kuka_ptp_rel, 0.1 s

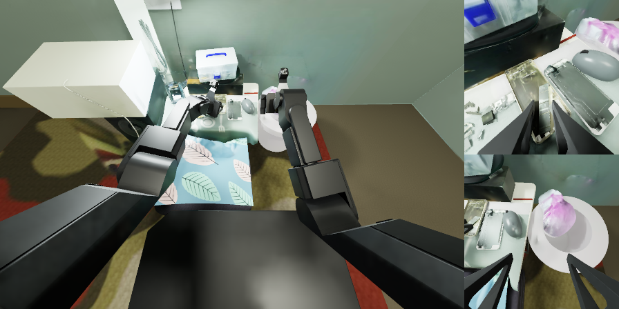R joints -26 0 13 -85 0 -13 69, 676 -139 103, 67 0 -74, 0 -100 1, 87. L joints 42 -4 -15 40 9 -27 -30, 769 93 17, 65 -43 -63, -55 -83 0, 29. Torso joints 320. Base. Camera 218 26 514, 50 1 -87, 0 -100 -1

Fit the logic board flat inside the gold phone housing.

R: GRIP(87.2)
L: GRIP(5.4)
